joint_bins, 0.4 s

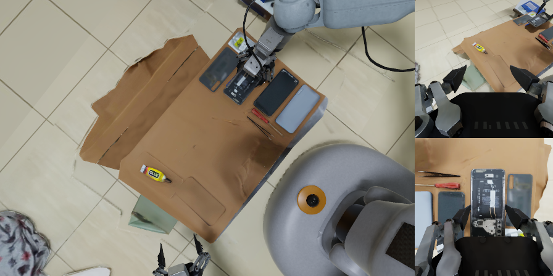R joints 20 38 -75 79 34 -16 -52, 504 -213 50, 3 41 -91, 100 -9 0, 74. L joints 111 -18 -62 -117 -56 25 22, 417 306 162, 57 -45 -68, -61 -79 0, 92. Camera 476 66 966, 3 -5 -100, -83 -55 0

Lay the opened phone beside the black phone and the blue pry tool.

123 117 126 130 126 134 133 168 128 128 128 128 128 128 128 255
